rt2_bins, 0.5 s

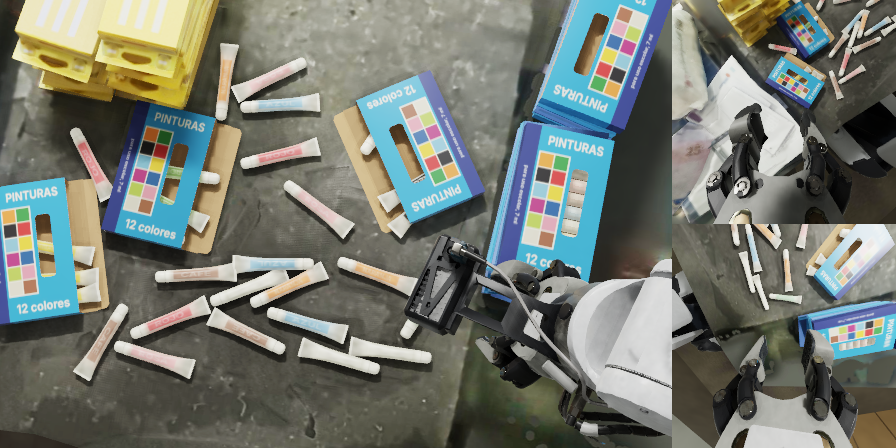R 319 -126 149, 12 35 -93, 95 -31 0, 50. L 285 405 144, 54 -45 -71, -64 -77 0, 49. Camera 234 4 1051, 16 2 -99, 13 -99 0

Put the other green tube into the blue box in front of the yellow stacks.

1 128 128 128 128 128 128 149 128 128 128 128 128 128 150
